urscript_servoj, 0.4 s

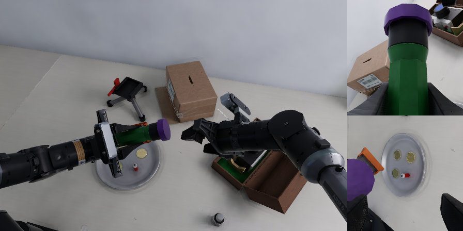R joints 12 92 -62 54 53 -15, 298 -50 198, 13 72 -68, 15 -69 -71, 76. L joints -23 74 -20 39 -33 12, 283 107 184, 70 -63 -34, -68 -42 -60, 36. Camera 1 -67 688, 58 15 -80, 25 -97 0
servoj([0.2042, 1.6027, -1.0858, 0.9478, 0.9232, -0.2697]) # right
rq_move(62) # right
servoj([-0.3986, 1.2943, -0.3544, 0.6857, -0.5826, 0.2017]) # left
rq_move(163) # left

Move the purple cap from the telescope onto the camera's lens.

servoj([0.2105, 1.6234, -1.0861, 1.2136, 0.9723, -0.1284]) # right
rq_move(255) # left
